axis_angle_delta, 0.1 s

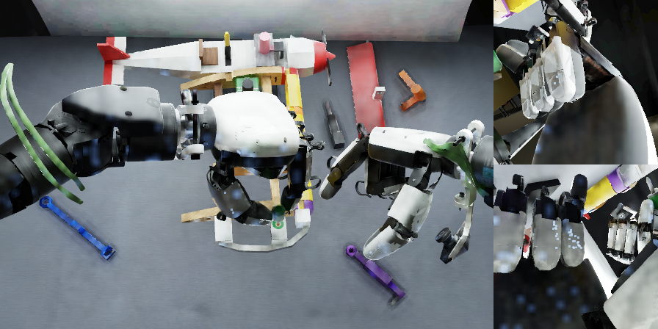R 406 -79 105, -46 86 -23, -85 -35 40, 87, tips 34 130 71, 36 17 81, 25 72 4, 40 72 -9, 54 69 -26. L 395 17 154, -74 -45 -50, 47 -88 10, 13, tips 31 -88 67, 31 -50 67, 17 -69 6, 31 -69 -8, 46 -70 -20. Camera 169 52 745, 44 0 -90, 0 -100 0

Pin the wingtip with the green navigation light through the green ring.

right position: 0.0 0.0 0.0; gripper: 9.3; thumb: 0.0 0.0 0.0; index: 0.0 0.1 0.0
left position: 0.1 -0.1 -0.2; rotation: -0.26 0.45 -0.85 0.4; gripper: 0.0; thumb: 0.0 0.0 0.0
